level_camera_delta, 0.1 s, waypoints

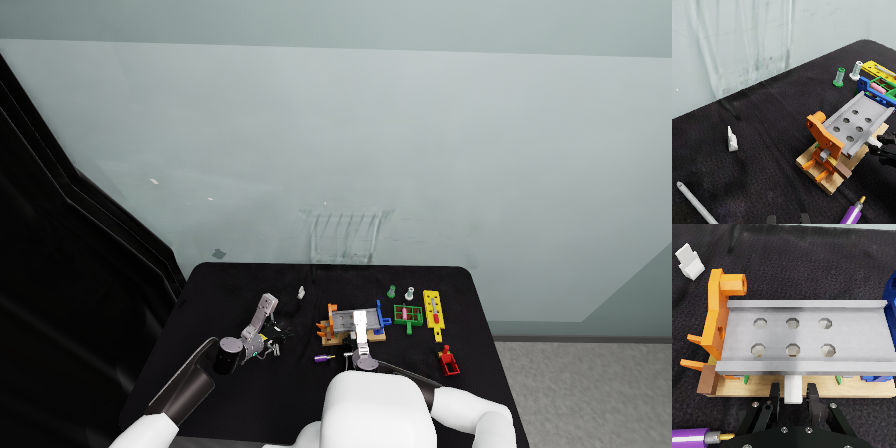R 92 1112 536, -9 63 77, 99 1 11, 24. L -143 1019 519, 46 62 64, 81 0 -58, 23. Camera 1197, 2 71 70, 100 -3 0

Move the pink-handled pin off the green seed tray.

R520460480499501500501 L500500500500500500501
